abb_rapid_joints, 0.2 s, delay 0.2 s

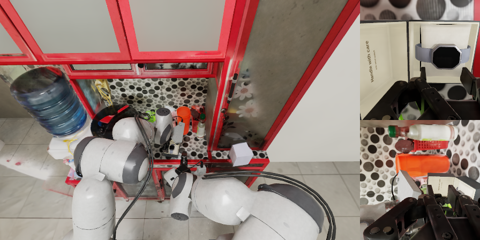R joints -2 -10 46 -160 -121 131 69, 435 -39 190, 94 -8 -34, -34 3 -94, 26. L joints -18 29 0 -116 0 145 -100, 568 66 46, -1 0 -100, -99 15 1, 53. Camera -43 -24 1075, 63 1 -78, -1 -100 -1
T_ROB_R: MoveAbsJ [-1.9,-10.2,45.7,-160.4,-120.6,131.1,69.3], vmax, fine, tool0;
T_ROB_R: g_MoveTo 26.3;
T_ROB_L: MoveAbsJ [-18.0,28.7,0.3,-116.4,0.0,145.4,-100.3], vmax, fine, tool0;
T_ROB_L: g_MoveTo 53.3;

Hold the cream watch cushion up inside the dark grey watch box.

T_ROB_R: g_MoveTo 26.0;
T_ROB_L: MoveAbsJ [-18.1,25.8,0.3,-116.7,0.3,143.1,-100.2], vmax, fine, tool0;
T_ROB_L: g_MoveTo 13.7;
